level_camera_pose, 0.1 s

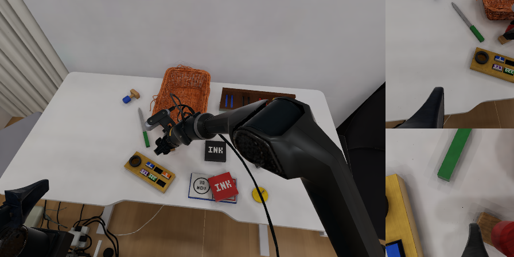R -87 622 363, -35 87 34, 70 0 72, 48. L -307 342 122, 18 66 73, 98 -3 -21, 100. Camera 681, 0 83 56, 100 0 0
R478655341465587534570500572048 L423586280518566573598497479100

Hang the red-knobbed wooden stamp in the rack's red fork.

R478655341464587535570500572033
